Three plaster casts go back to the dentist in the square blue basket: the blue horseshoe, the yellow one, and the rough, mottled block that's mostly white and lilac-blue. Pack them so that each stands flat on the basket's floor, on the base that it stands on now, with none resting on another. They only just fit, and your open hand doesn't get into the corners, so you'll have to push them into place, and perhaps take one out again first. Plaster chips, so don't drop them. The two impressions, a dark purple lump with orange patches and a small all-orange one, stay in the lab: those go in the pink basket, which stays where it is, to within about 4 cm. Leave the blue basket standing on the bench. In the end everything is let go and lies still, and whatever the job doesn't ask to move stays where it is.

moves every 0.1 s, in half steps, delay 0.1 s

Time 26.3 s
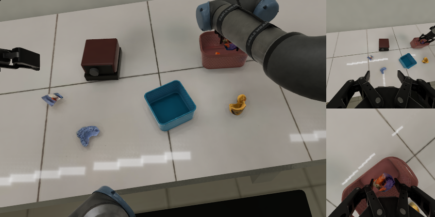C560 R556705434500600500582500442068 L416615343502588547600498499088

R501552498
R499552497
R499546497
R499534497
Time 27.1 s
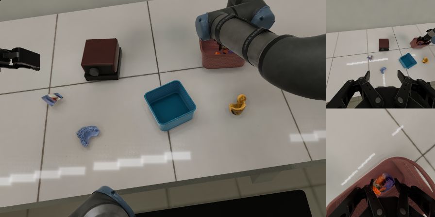C560 R556713434500600500582500443068 L416615343502588547600498499088

R501504498500500500511
R499502497500500500508
hold
hold
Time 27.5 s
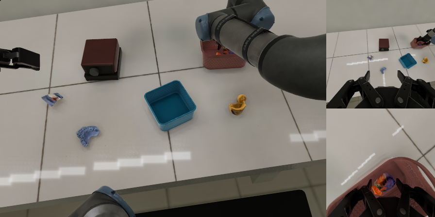C560 R556714433500600500582500443078 L416615343502588547600498499088

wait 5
R495456501
R489412498
R491372495
R492346491
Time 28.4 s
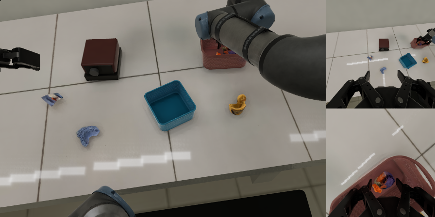C560 R555708433500600499582500443078 L416615343502588547600498499088

R497346461500500500486
R502352432500500500486
R504390437500500500486
R504428449
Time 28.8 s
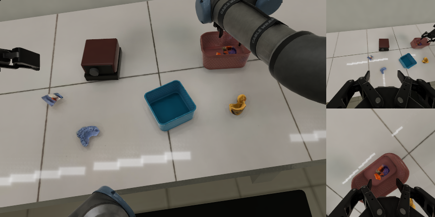C560 R555690428500600500582500443065 L416615343502588547600498499088

R504460470
R502480485
R502492492
R502496497
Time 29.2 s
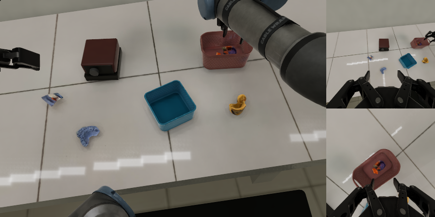C560 R555685424500600499582500443064 L416615343502588547600498499088

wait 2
R499504502
R498504503
R498504503
R498504503
R499504502
R499502502
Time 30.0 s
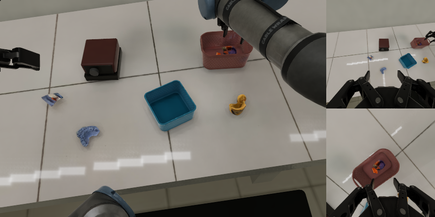C560 R555685424500600499582500443064 L416615343502588547600498499088

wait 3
R500504488
R499518458496498495500
R500538412491494492500
R504554361485492489500
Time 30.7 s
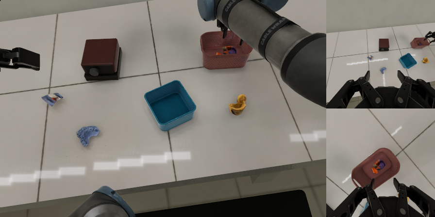C560 R555687422501600498582498443064 L416615343502588547600498499088

R508570318481488485500
R518580289479486484500
R526580279478486483500
R531572294479488484500
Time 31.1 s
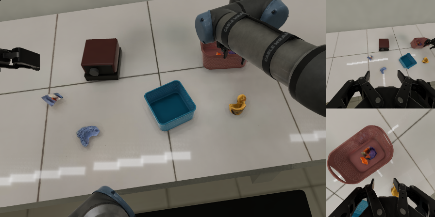C560 R555696400507599491585489448064 L416615343502588547600498499088

R529556334485490487500
R523536388489494491500
R516520433494496494500
R509510464
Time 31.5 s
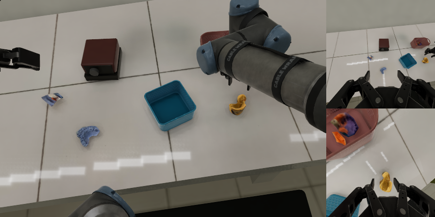C560 R558702382513598484586481452064 L416615343502588547600498499088

R506504482
R503500490
R502498497
hold
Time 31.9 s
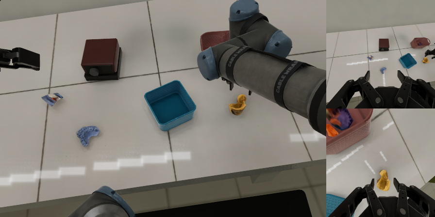C560 R559703380514598484586480453064 L416615343502588547600498499088

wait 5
R501512498
R502524497
R503536495
R507546492
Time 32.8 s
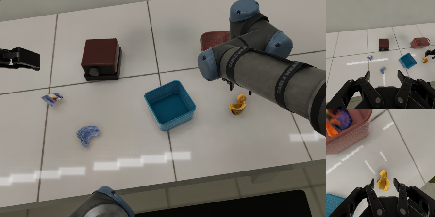C560 R559703379514598484586481453064 L416615343502588547600498499088

R507550492
R508552491
R508552491
R508552491
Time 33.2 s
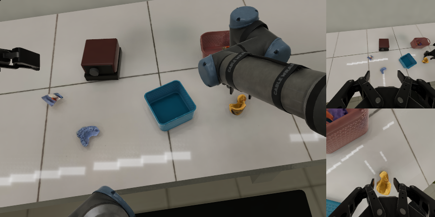C560 R560709378513598484586481453064 L416615343502588547600498499088

R507540492
R505528496
R504516498
R503508499500500500460
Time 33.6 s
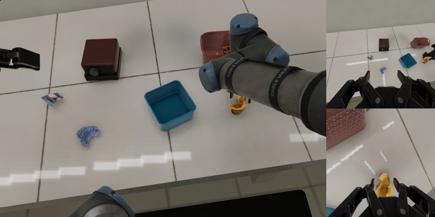C560 R560713378513598484586481453064 L416615343502588547600498499088

R501506498500500500460
R501504498500500500460
R501504498
R501504498500500500460
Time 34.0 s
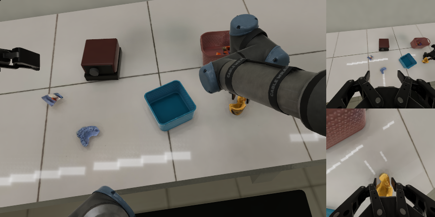C560 R561713378513598484586481453042 L416615343502588547600498499088

R501504498500500500460
R501504498500500500460
R501504498500500500460
hold
